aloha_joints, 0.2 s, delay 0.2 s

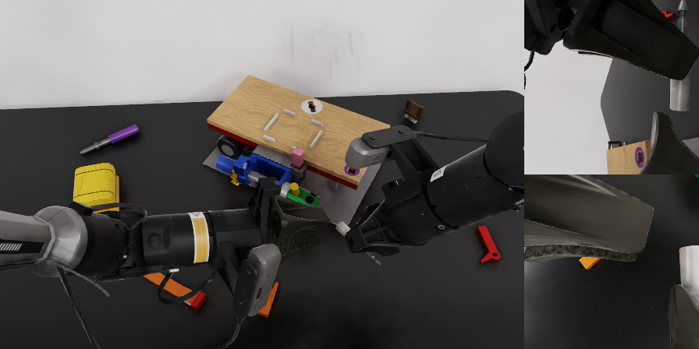R joints 25 86 -51 37 40 -26, 272 -84 117, 17 48 -86, 49 -80 -35, 11. L joints -31 107 -42 58 -54 55, 285 -29 122, 25 -92 -29, -26 23 -94, 29. Camera 14 19 567, 62 2 -78, -1 -100 -3
[-0.537, 1.864, -0.725, 1.005, -0.936, 0.959, 0.29, 0.443, 1.502, -0.887, 0.638, 0.701, -0.455, 0.11]

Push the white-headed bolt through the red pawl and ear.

[-0.601, 1.921, -0.785, 0.932, -0.896, 0.970, 0.28, 0.443, 1.502, -0.887, 0.638, 0.701, -0.455, 0.00]
